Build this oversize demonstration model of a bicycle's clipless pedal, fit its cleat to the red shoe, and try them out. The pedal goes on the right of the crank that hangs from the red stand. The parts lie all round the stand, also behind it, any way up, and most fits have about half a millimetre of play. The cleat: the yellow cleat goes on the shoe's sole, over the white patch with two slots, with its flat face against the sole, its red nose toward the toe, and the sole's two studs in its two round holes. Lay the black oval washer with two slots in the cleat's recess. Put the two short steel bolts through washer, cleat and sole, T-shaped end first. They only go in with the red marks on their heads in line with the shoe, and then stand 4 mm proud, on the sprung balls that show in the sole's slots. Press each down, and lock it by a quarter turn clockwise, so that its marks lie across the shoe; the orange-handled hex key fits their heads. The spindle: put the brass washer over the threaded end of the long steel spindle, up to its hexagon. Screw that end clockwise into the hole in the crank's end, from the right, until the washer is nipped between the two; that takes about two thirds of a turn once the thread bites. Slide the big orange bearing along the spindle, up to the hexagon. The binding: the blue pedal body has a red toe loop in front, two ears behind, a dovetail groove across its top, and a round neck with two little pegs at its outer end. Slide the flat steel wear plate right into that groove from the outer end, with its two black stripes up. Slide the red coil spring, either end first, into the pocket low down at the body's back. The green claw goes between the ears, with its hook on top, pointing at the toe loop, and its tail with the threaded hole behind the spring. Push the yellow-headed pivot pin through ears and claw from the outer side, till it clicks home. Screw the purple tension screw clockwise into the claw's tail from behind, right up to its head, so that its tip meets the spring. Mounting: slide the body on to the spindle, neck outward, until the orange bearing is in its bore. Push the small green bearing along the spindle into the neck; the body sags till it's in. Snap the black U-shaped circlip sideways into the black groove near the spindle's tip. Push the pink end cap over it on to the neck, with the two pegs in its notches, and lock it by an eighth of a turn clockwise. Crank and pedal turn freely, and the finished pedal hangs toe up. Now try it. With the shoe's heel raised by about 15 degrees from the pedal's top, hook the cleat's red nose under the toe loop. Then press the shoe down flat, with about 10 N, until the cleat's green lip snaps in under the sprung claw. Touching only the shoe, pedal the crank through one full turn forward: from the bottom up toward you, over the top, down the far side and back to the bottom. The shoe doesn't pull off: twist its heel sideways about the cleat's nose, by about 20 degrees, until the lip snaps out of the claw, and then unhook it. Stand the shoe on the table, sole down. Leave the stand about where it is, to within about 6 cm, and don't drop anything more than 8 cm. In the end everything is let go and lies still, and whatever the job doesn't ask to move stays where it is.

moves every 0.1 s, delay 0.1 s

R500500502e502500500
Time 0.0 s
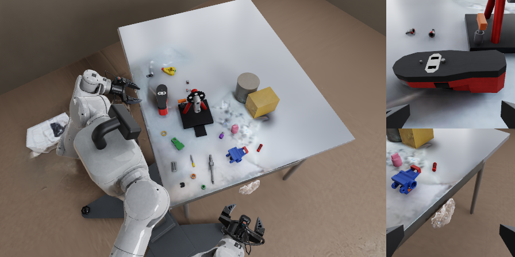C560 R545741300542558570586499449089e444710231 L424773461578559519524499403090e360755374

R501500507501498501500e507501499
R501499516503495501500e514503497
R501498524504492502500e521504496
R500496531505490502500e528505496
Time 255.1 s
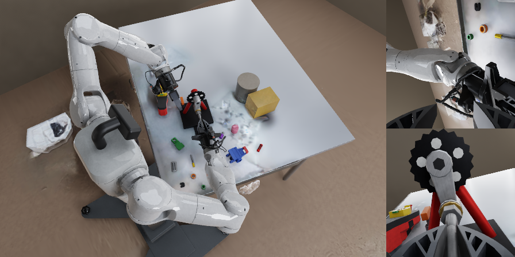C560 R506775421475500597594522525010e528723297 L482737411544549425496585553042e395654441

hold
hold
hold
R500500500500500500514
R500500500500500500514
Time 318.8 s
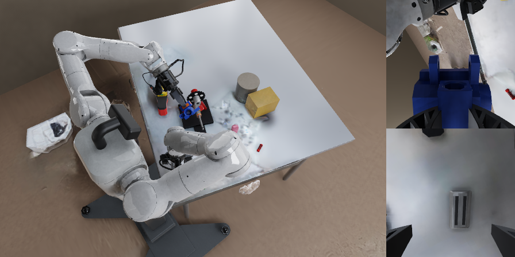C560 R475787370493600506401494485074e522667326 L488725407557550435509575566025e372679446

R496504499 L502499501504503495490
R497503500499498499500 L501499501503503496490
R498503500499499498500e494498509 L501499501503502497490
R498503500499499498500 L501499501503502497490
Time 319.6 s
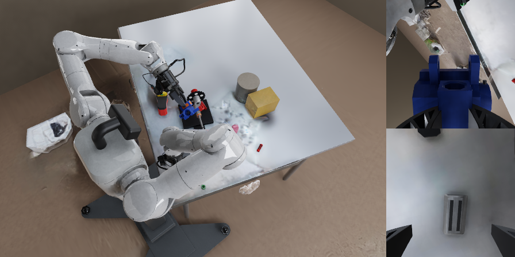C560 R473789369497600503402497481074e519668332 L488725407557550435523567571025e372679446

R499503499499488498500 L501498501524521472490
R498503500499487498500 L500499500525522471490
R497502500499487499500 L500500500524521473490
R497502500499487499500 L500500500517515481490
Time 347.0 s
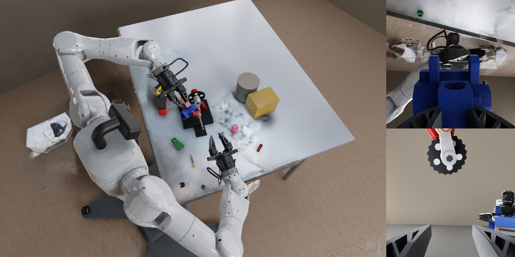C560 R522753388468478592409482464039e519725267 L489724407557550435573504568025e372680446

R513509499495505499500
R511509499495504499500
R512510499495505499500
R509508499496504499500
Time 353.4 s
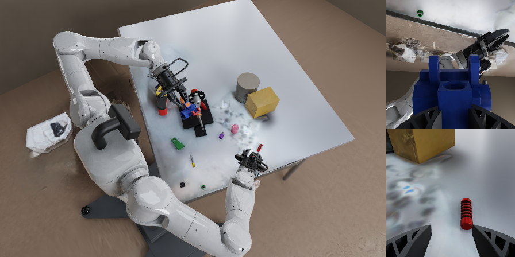C560 R572791384539545580589503454039e525716271 L489724407557550435573504568025e372680446

R504503500498502500500
R503501501
R502502501499501500500
R503502500
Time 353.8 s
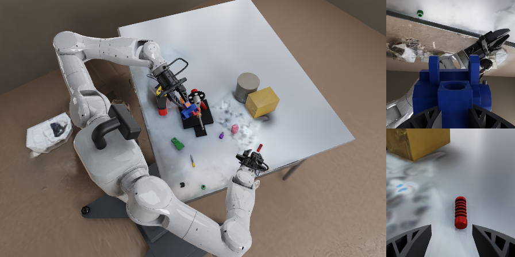C560 R574792384541547578588502452039e525716272 L489724407557550435573504568025e372680446

R503502501499501500500
R503502501
R502501501499501500500
R503501500
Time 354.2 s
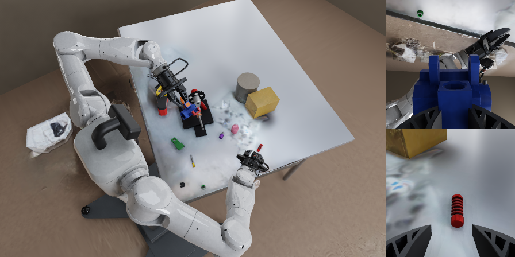C560 R575793384542548577587502451039e526716273 L489724407557550435573504568025e372680446

R503501501499501500500
R503501501
R503500502499501499500
R503501501
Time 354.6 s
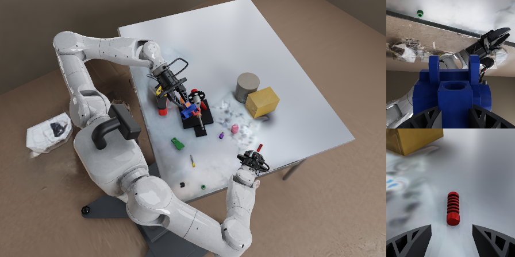C560 R576794384544549575586501449039e526717274 L489724407557550435573504568025e372680446

R502501502499501500500
hold
hold
R501498501
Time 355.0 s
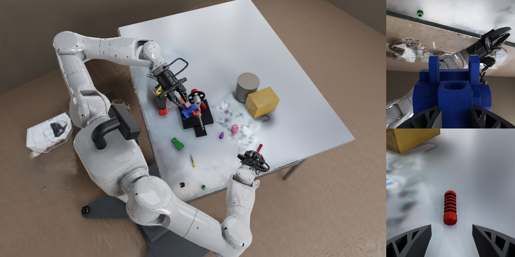C560 R576795384545550574586500448039e526717275 L489724407557550435573504568025e372680446

hold
hold
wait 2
R502502503
R503504506
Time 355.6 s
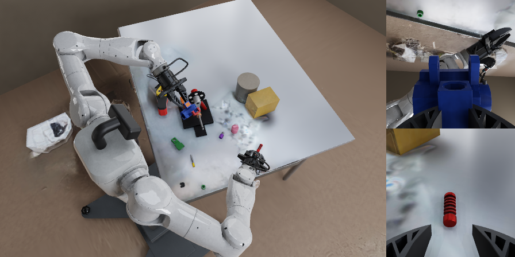C560 R577795384545550574585500448039e526717275 L489724407557550435573504568025e372680446

R501503505
R501503504
R502504505
R502505506
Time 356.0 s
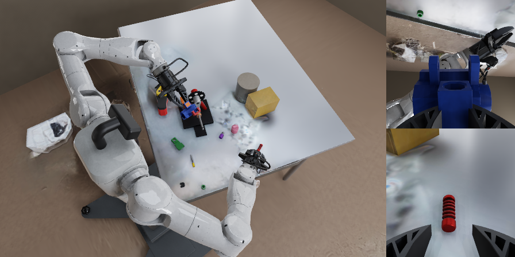C560 R578796386545550574585500448039e527718277 L489724407557550435573504568025e372680446

R502505505
R502504504
R501503504
R501503504
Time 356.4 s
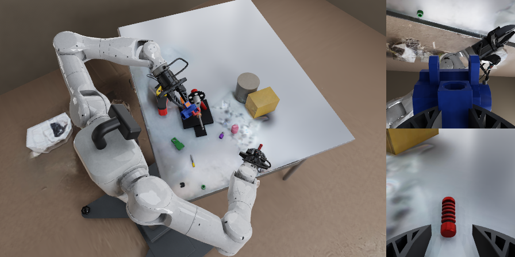C560 R580797388545550574585500448039e527719279 L489724407557550435573504568025e372680446

R500503503
R500503502
R500503502
R500503503
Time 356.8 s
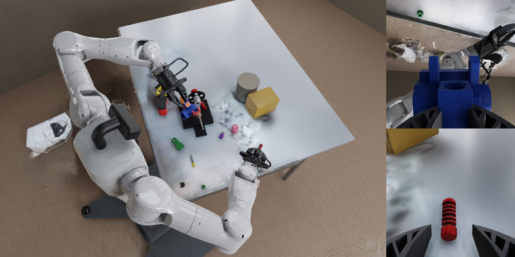C560 R580798389545550574585500448039e527719281 L489724407557550435573504568025e372680446

R500502503
R500502503
R501503503
R500503503
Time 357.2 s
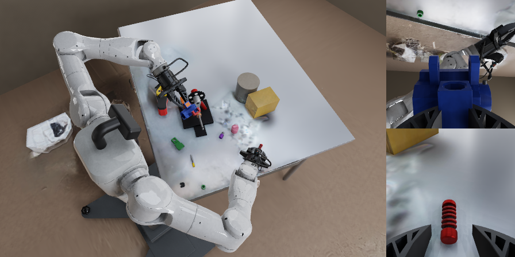C560 R581799390545550574585500448039e527720282 L489724407557550435573504568025e372680446

R500503502
R500502502
R501503503
R500503503
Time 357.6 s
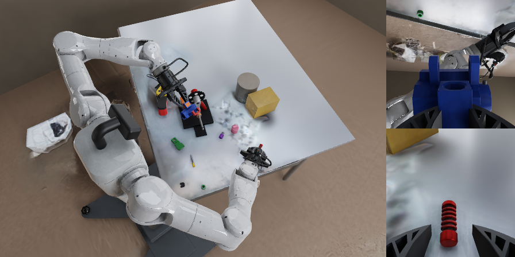C560 R581799391545550574585500448039e527720283 L489724407557550435573504568025e372680446

R500502502
hold
hold
R499501501500500500461
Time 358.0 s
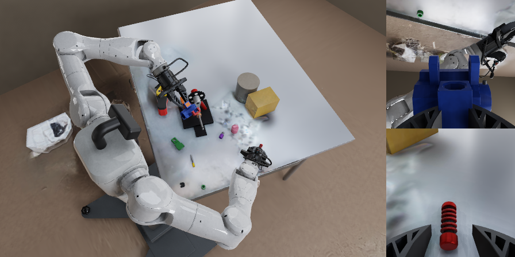C560 R582800391545550574585500448039e528721284 L489724407557550435573504568025e372680446

R499501501500500500461
R499501500500500500476
R500501499500501500486
R500501499500501500486
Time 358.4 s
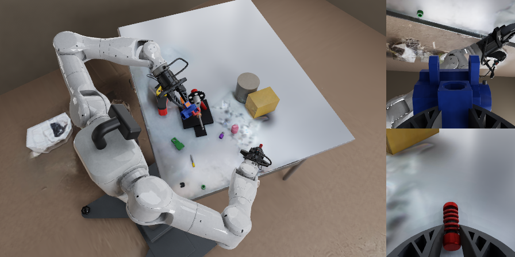C560 R582800392545550574585500448015e528721284 L489724407557550435573504568025e372680446

R499501500500500500486
R498501500
R498501500
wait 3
L501502499501498502490
L501503498501495503490
L502504495503492505490
